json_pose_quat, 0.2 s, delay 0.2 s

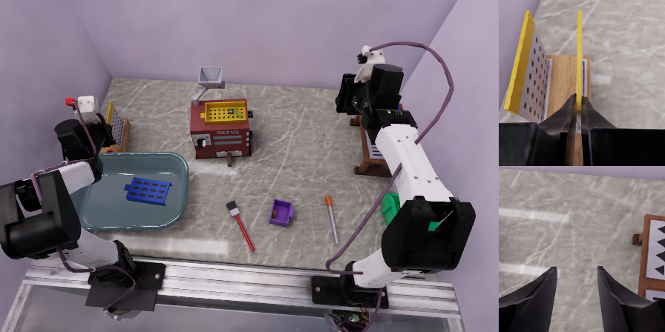R 478 -271 248, 88 14 -46, 14 -99 -4, 39. L 411 445 130, 94 17 -28, 18 -98 1, 4. Camera -104 -37 849, 49 3 -87, 7 -100 1
{"right": {"position": [0.478, -0.271, 0.248], "rotation": [0.053, -0.852, -0.048, -0.518], "gripper": 0.039}, "left": {"position": [0.411, 0.445, 0.130], "rotation": [0.052, -0.797, -0.074, -0.597], "gripper": 0.004}}

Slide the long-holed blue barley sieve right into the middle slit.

{"right": {"position": [0.456, -0.328, 0.265], "rotation": [0.008, -0.862, 0.013, -0.507], "gripper": 0.040}, "left": {"position": [0.413, 0.445, 0.133], "rotation": [0.053, -0.794, -0.071, -0.602], "gripper": 0.000}}
